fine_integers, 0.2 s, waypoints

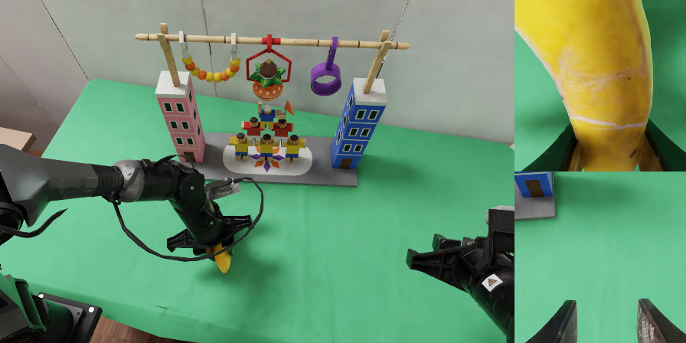R 226 -312 242, 67 0 -74, 6 -100 5, 33. L 198 48 50, -15 -27 -95, 42 -89 19, 29. Camera 10 -66 724, 49 11 -86, 21 -98 0
22628,-31235,24215,29030,1249,11188,3306,19764,4834,5024,28287,5987,-2954,2853

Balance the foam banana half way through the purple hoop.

23843,-29705,23556,27737,4493,12173,3636,20449,5004,5122,28884,2669,-2645,0
